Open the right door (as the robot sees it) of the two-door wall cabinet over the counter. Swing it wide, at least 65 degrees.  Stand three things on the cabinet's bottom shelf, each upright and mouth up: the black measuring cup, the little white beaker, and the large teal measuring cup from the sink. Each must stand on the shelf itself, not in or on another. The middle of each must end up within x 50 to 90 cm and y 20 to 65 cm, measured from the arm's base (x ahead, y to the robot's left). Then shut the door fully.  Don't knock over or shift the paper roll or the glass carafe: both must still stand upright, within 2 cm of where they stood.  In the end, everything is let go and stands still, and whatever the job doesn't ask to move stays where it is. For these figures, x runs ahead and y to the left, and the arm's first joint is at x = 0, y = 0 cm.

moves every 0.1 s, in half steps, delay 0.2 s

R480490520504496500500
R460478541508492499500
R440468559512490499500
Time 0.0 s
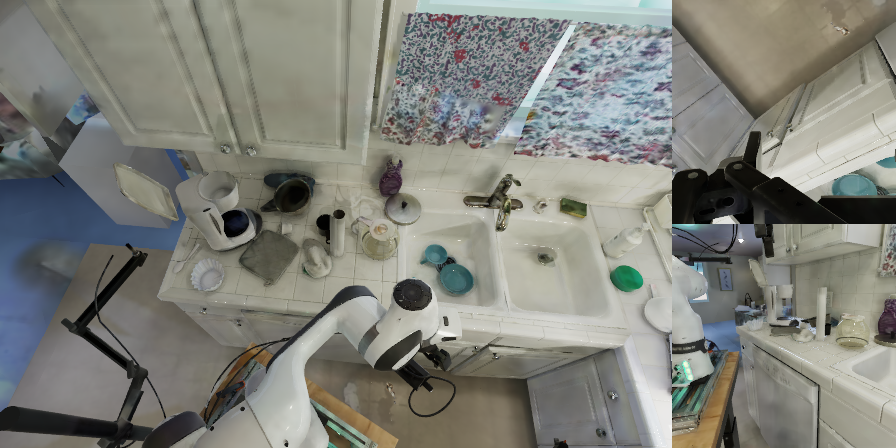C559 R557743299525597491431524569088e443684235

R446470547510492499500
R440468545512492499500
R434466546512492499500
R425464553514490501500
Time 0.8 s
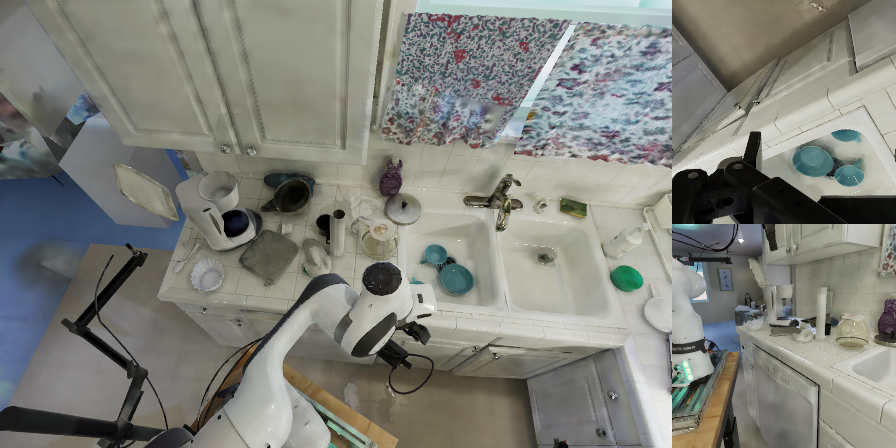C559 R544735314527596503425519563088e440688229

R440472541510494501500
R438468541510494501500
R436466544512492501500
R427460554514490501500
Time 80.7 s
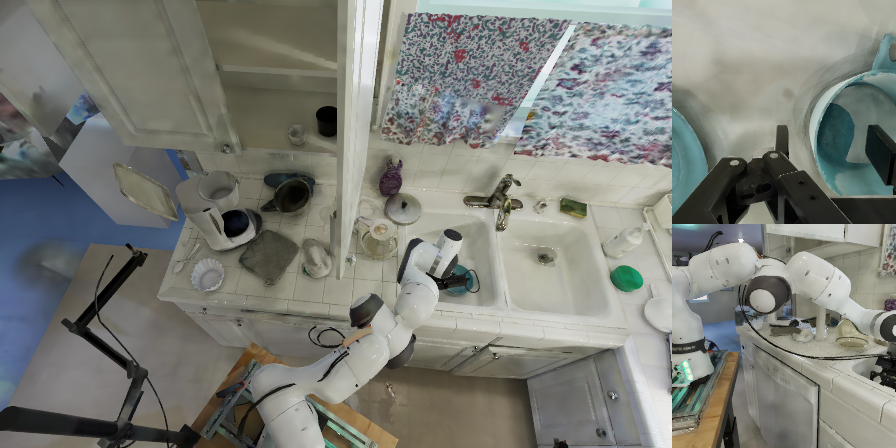C559 R599868390492597479403488477056e533759317

R507528507504496496500e495516506
R509522509504496496500
R507518511504496496500
R503514514506496499500
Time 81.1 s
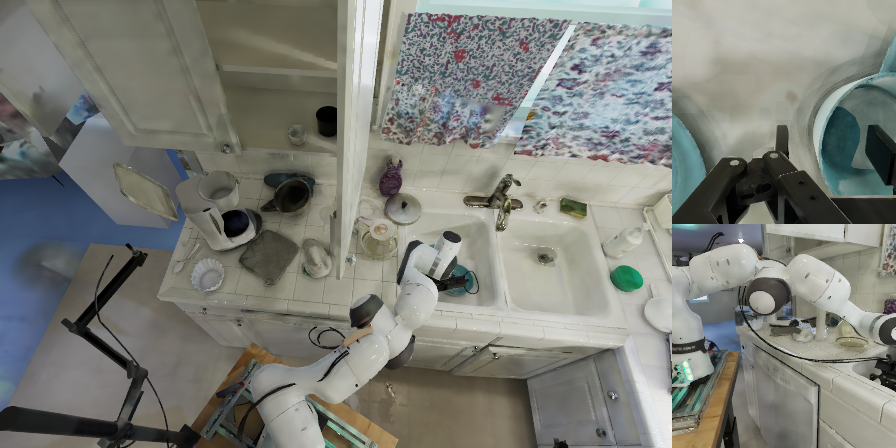C559 R599870389493597478403488477056e533759317

R503514514506496501500
R501512512506498501500
R501512510
R501510508
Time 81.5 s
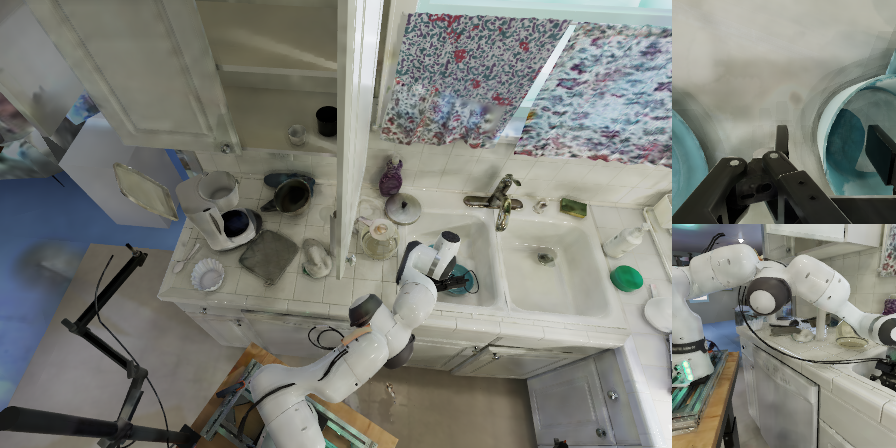C559 R599871390494598479403489476056e533760318

R502506504
R502502504
hold
hold
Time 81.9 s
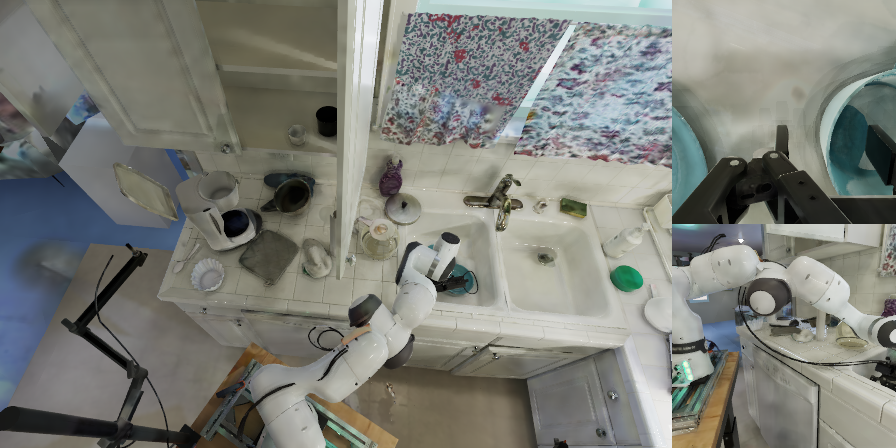C559 R599872390494598480404489475056e533760318

hold
hold
hold
hold
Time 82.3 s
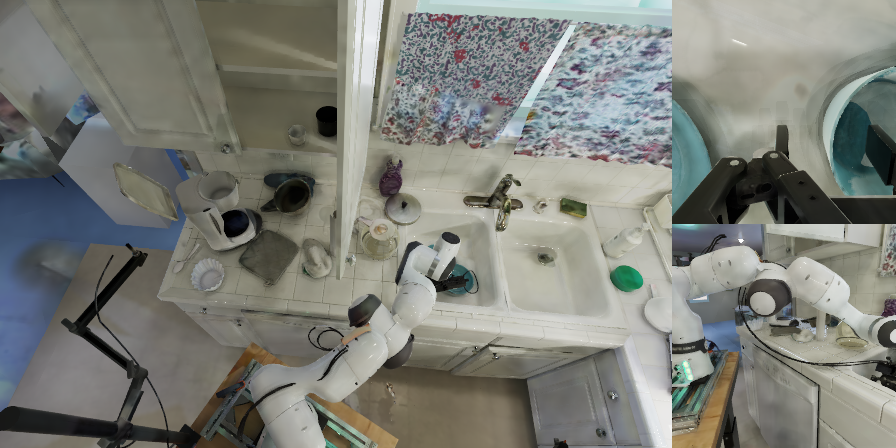C559 R600872391494598481404490475056e533761318

R498500496500500500460
R498500498500500500460
R498500498500500500460
R498500498500500500460
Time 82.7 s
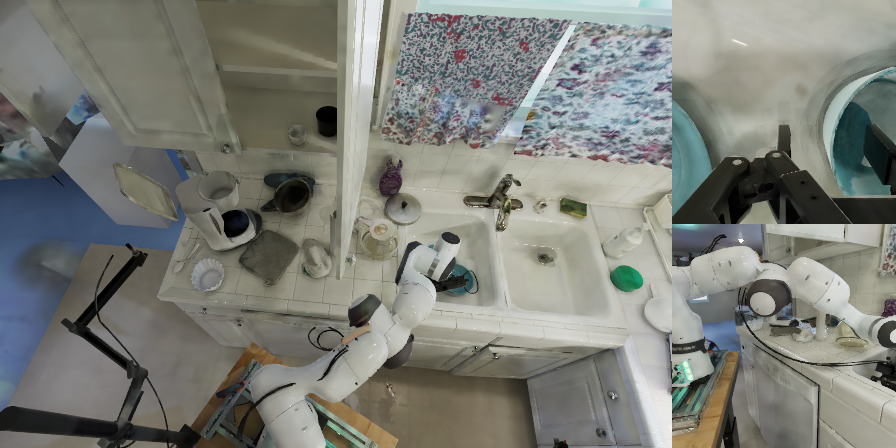C559 R600872391494598481404490475043e533761318

R498500498500500500467
R498500498500500500477
R498500498500500500487
R498500498500500500495
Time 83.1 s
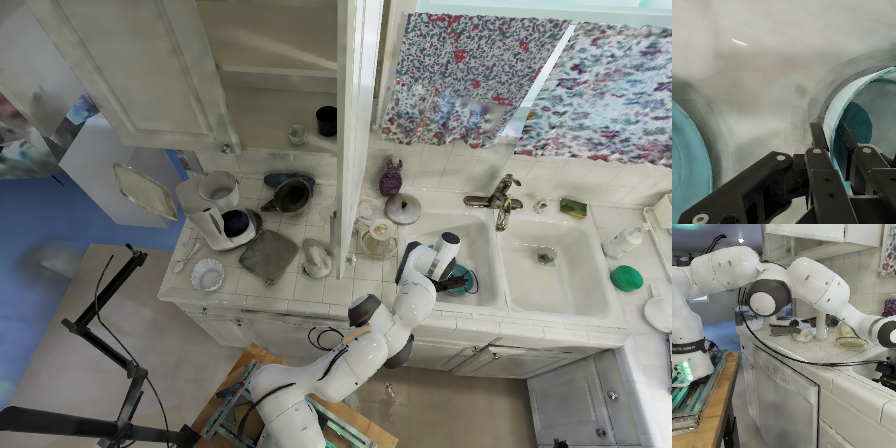C559 R600872391494598481404490475005e533761318

R498500498500500500495
R498500498500500500495
hold
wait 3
R500468496
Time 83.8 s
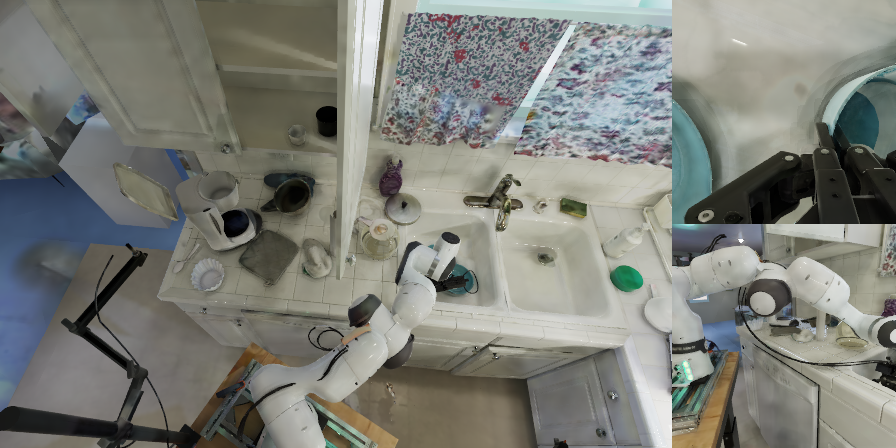C559 R599872391494598481404490475004e533760318

R500434496
R510398503
R517372510502500500496
R523350514504498500496
